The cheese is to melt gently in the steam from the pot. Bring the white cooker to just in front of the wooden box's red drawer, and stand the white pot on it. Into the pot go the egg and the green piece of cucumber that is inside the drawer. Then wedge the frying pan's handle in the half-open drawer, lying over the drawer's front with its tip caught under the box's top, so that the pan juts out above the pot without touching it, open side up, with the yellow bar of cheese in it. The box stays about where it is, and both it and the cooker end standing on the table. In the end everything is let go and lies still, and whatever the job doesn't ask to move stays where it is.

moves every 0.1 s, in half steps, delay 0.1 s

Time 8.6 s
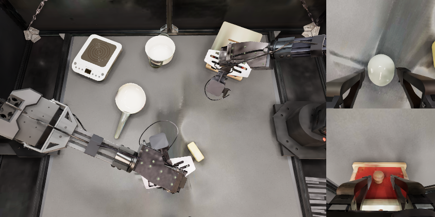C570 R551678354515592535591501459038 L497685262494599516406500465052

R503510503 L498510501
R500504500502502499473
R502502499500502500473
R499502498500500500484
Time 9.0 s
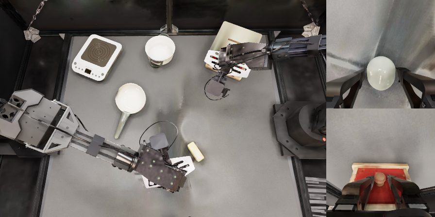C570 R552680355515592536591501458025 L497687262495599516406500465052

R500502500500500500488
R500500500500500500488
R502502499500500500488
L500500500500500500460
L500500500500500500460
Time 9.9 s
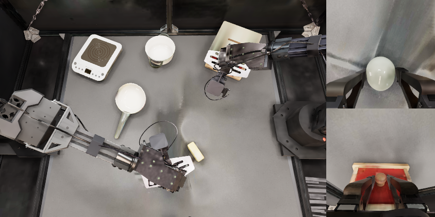C570 R552680355515592536591501458024 L497687262494599516406500465046

hold
R492500488 L497482503
R487500475 L498462509
R482498464 L490452532
R480500456 L481448553501504498490
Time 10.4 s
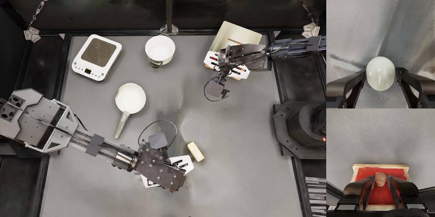C570 R551680354515592536591501458024 L495685264492598517407499465046

R481500453 L476450571
R487500468 L484466548
R488500470 L482474548
R485500467 L476478556501504498490
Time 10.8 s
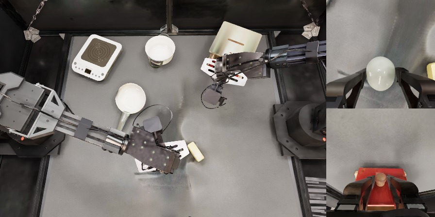C570 R548680348515592536591501459024 L492679273493598518406499465046

R481498460 L474476571501504496490
R485498467 L481480559
R485498469 L483482561501502498490
R484498465 L482484565501506498490
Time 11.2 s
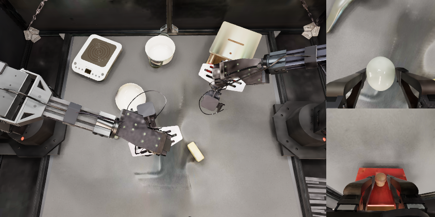C570 R546680343515592537591502459024 L487677284494598518406500467046

R481498460 L482484578
R483498467 L486486562
R489496474 L490488563502502499490
R490498478 L492486569
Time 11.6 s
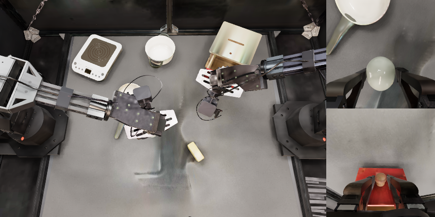C570 R544680338515592537591502459024 L484675296494598519405501468046

R489498476 L492486579502504499490
R490496480 L495488564
R492496488 L498488563501504498490
R494496493 L500488568501506498490
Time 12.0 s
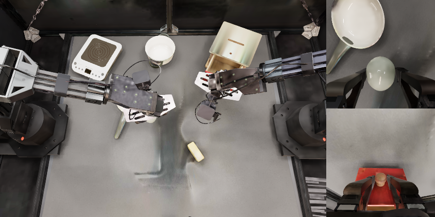C570 R543680335515592537591502459024 L483674307494598520405500470046

R496498493 L502488582
R496496495 L501490566
R496496495498502501514 L505488563503502497490
R496496495498502501513 L510484568503504497490
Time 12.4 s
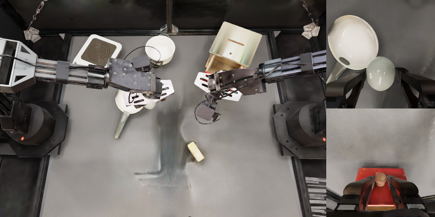C570 R543680335515592536591501459025 L482673320494598520404500471046

R498498499500500500510 L514482581503504497490
R494496502 L512486567
R496498501 L516488568503502497490
L519490569504506499490
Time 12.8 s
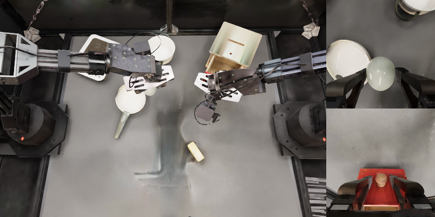C570 R543680334516592535591501458035 L482671331494598521404500473046

L523488583503506497490
L516490566
L516490566
L519490571504504499490
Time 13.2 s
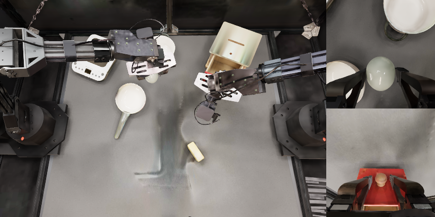C570 R543680334516592536591501458035 L484671343495597522403500475046

L521488584
L516490568
R497488497 L516490568503502497490
R496476493 L520494573503504497490
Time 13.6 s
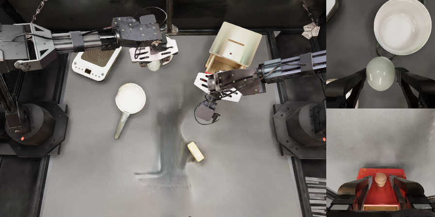C570 R542679334516592536591501458035 L486670355494597523403500476046

R497468488 L523492585505506496490
R497472490 L515492571
R499452496489500507512 L516498566
R501432502482500509512 L521504569503504497490
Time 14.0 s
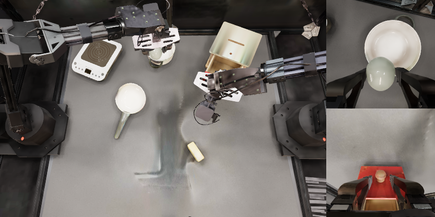C570 R542675333516592535591501458038 L487670367495597524402500478046

R502412508476502513507 L520508582503504497490
R505440509484504509500 L512504561
R513450524482504509500 L511510541503502497490
R521452540478502510500 L515518525503504497490
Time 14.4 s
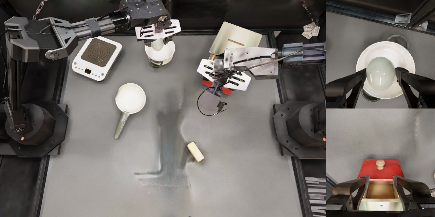C570 R542664334511596525591500459047 L488673378494597525402500479046

R525444555476504513500 L517522524505506496490
R519460540484504511500 L515514517503504497490
R517486533484504511500 L512510515503502497490
R514504529482500509500 L510512514
